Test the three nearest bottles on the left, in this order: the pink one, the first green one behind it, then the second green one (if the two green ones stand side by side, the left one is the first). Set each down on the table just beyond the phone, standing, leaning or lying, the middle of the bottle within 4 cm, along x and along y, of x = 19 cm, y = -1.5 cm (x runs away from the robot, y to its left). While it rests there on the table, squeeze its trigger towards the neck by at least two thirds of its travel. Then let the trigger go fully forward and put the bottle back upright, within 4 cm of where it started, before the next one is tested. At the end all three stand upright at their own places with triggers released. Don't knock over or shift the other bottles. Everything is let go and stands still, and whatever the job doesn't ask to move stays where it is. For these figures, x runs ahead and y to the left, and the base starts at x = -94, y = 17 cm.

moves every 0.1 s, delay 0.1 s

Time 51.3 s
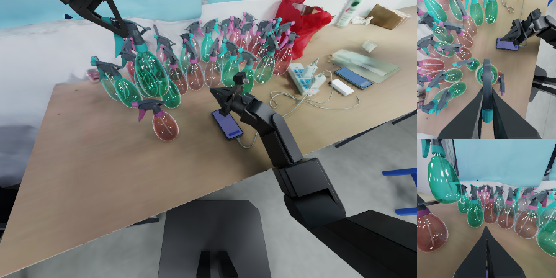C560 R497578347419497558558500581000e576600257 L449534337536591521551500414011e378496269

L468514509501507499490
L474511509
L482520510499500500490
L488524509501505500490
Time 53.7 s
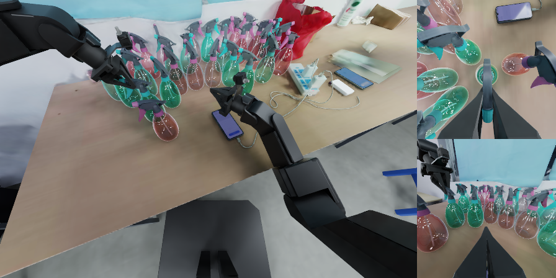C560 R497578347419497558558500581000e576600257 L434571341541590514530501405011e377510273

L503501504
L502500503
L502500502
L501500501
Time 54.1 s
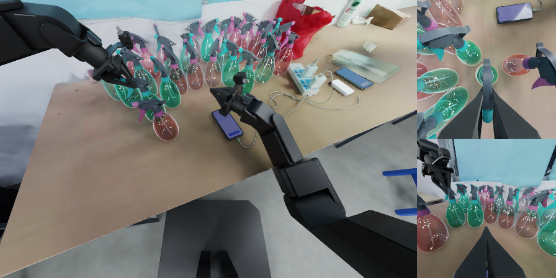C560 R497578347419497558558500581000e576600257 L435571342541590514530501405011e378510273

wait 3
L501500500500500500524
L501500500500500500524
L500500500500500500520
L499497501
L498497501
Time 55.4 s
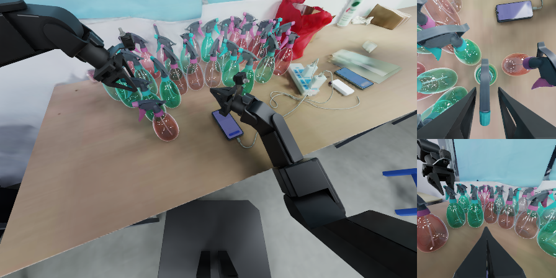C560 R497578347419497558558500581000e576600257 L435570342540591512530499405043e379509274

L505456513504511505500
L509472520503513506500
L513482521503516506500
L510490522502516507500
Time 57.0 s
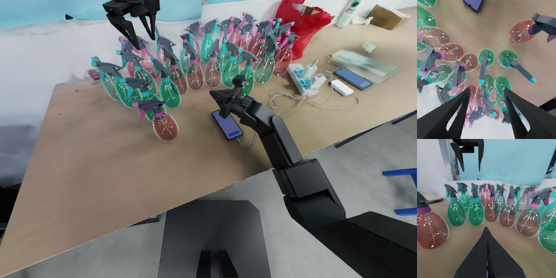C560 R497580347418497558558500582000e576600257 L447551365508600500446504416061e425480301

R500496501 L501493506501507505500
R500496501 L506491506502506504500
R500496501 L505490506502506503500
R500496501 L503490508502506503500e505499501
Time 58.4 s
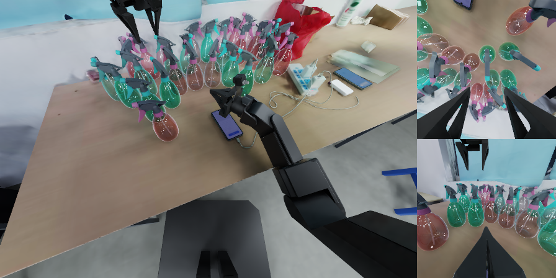C560 R497580347418497558558500582000e576600257 L448548369500600501434500425061e432478302

hold
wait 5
L500510500
L499521501
L501533499
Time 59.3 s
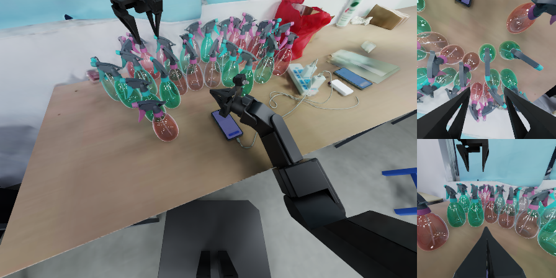C560 R497579347418497558558500582000e576600257 L448551369498600502433500426061e432480303

L500534498499499498500e486525507
L498525498499498497500e486520505
L495518499
L496513500
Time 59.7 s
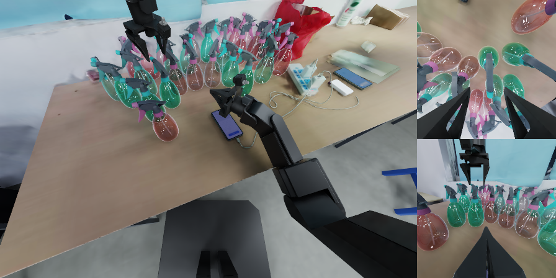C560 R497579347418497558558500582000e576600257 L449564369499600500433500425061e430489306

L496512500
L495511500
L495506499
L496503500500498499471
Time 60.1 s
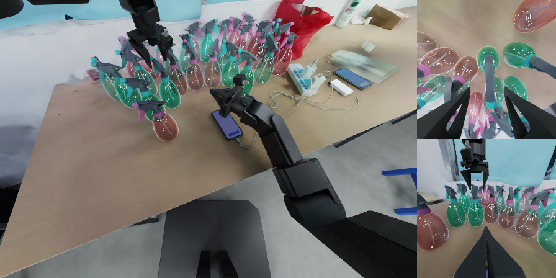C560 R497579347418497558558500582000e576600257 L449568369499600500433499426061e429492307

L496504500500498498471
L497506500500498498484
L496507499
L496506499
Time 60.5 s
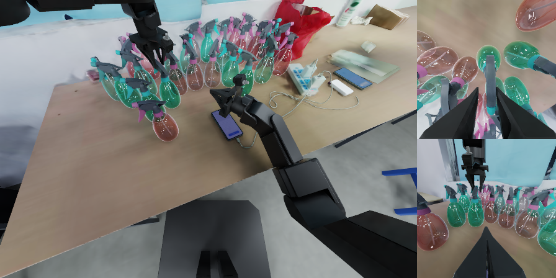C560 R497579347418497558558500582000e576600257 L449571370498600501433500425032e429494307

L496502499500498498483
L496500499500499498483
L496498500500499498492
L496498499
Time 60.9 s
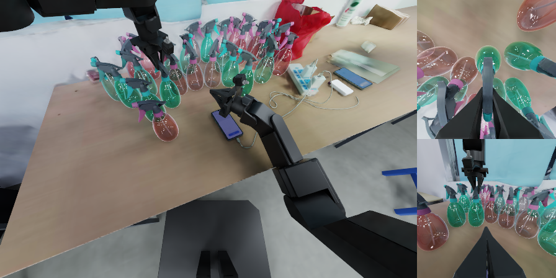C560 R497579347418497558558500582000e576600257 L449572370499600501434500425015e428495307

L496498499
L496498499
L498498499499499499484
L500498499499500500484
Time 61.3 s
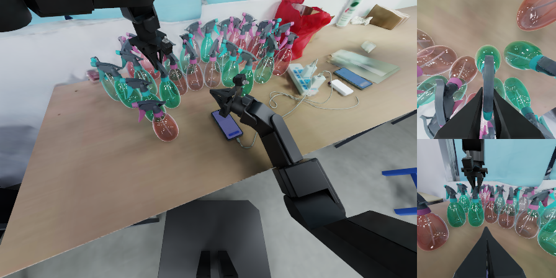C560 R497579347418497558558500582000e576600257 L448572369500600501434500424013e427495307

L499498501500500500488
L500498501501500500489
L500498501500500501489
L500498499
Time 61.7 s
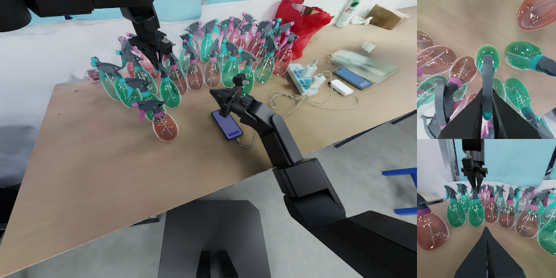C560 R497579347418497558558500582000e576600257 L448572369501600500434501425012e427495307

L499498501
L499497501
L499498501
L500498501
hold
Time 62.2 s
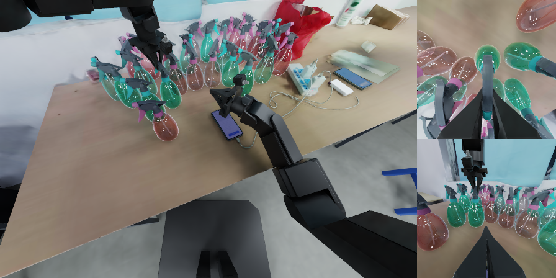C560 R497579347418497558558500582000e576600257 L448572369501600500435501424012e427495307

hold
hold
L505490494500498500490
R500499500500498500500 L510481489500496500490
L521475487501491497490
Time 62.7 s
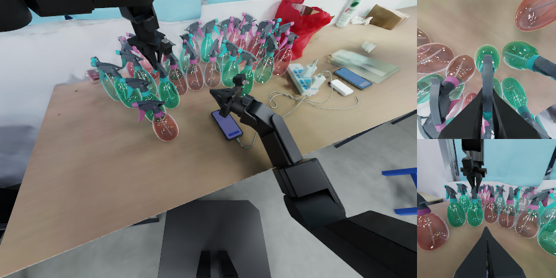C560 R496579347418496557557500582000e576600257 L447572368497600499437498422012e427495307

L525471490502486497490
R502504500 L527479494501483494490e502490498
R502504499 L512485501502480499490
R501502499 L506484506503478502490
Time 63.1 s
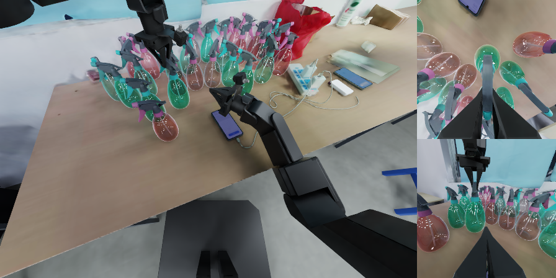C560 R496578347418496557557499582000e576600258 L459566362503600497453499412012e427493306

R501502499 L500483507503478506490e530464495
L502488504502480506490
L507495500501481504490
L509497497500482504490
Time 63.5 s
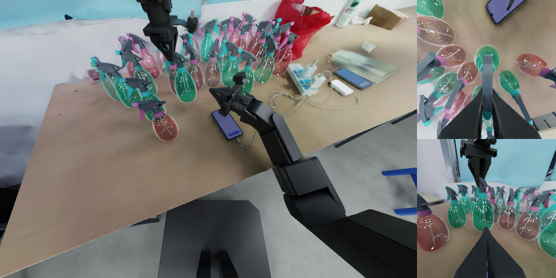C560 R496578347418496557557500582000e576600258 L463562365501600501489501401012e437483305

L515497494499483500490
L516498494499483499490
L516497494499483499490
L516497494499483500490e489501499
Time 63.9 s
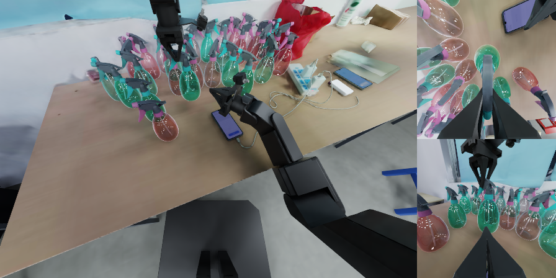C560 R496578347418496557557500582000e576600258 L469562365500600501514501401012e438482305

L516496495499483500490e486504500
L525498493499483494490
L520508491498482497490
L519509491497482498490e492512504
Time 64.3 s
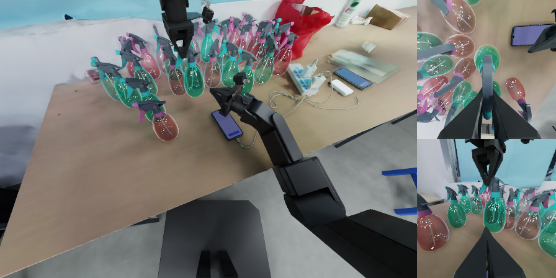C560 R497578347418496557557500582000e576600258 L474561366499600503546503411012e436483305

L521507492498483498490e492516505
L527509492498484495490
L521507493498483497490
L523505496499483498490
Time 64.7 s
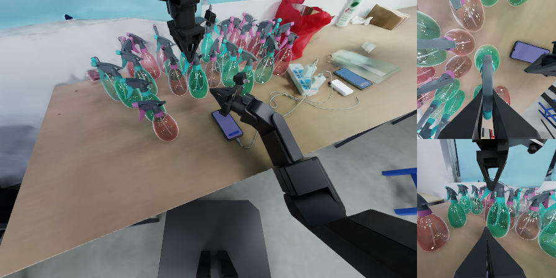C560 R497579347418496557557500582000e576600258 L479563366498600502567503426012e435487306

L527507493498484498490e507514507
L528510493498484498490e506518508
L526513494498484496490
R489499504 L522511495498487498490
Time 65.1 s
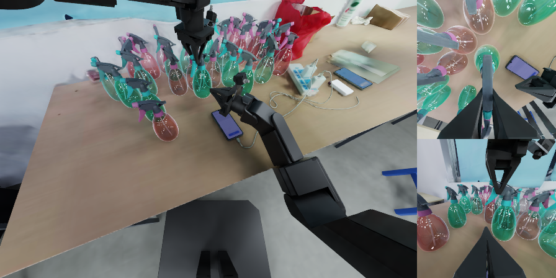C560 R497579347418496557557500582000e576600258 L485566366498600502585503448012e439490308

R480499507 L519506497499491497490
R475498508 L514507499499493497490
R474490505 L509506499499495498490
R478488505 L508506499499496498490
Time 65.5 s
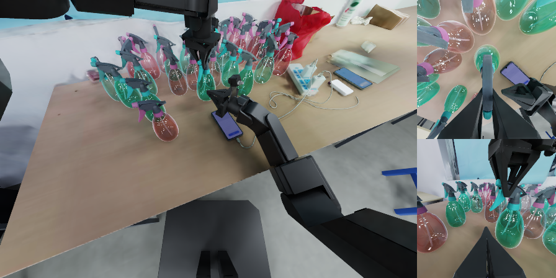C560 R492581349418497557557501582000e573600259 L490570366498600501592503460012e443493310

R482490505 L509505498499497497490e499510503
R482492505 L508506498499498497490e498512503
R482490504 L506506498499498498490
R483490504 L504504499
